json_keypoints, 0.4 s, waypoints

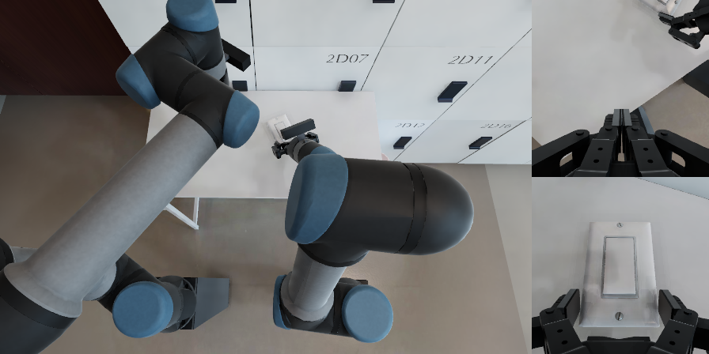R 491 -89 61, 58 26 -77, 40 -91 0, 67. L 447 91 301, -7 -1 -100, -60 -80 5, 1. Camera 68 -34 960, 32 2 -95, 1 -100 -1
{"right": {"points": [421.0, -120.3, 153.9, 473.4, -49.6, 61.5, 508.4, -128.9, 61.3]}, "left": {"points": [455.2, 91.4, 420.8, 440.6, 82.3, 301.5, 453.3, 99.3, 300.6]}}

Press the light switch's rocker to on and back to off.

{"right": {"points": [429.4, -123.6, 160.3, 483.2, -63.2, 68.5, 508.0, -104.0, 68.7]}, "left": {"points": [439.9, 110.4, 436.7, 427.2, 102.2, 317.3, 439.7, 118.3, 316.5]}}
